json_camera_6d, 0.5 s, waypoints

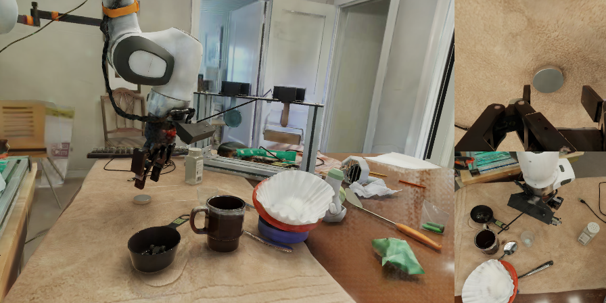R -193 71 693, -32 90 29, -32 19 -93, 60. Camera 295, 7 -97 -22
{"arm": {"position": [-0.193, 0.071, 0.693], "rotation": [0.890, 0.392, -0.231, -0.323, 0.186, -0.928], "gripper": 0.060}}

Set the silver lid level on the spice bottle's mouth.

{"arm": {"position": [-0.211, 0.110, 0.709], "rotation": [0.886, 0.404, -0.228, -0.325, 0.189, -0.927], "gripper": 0.060}}
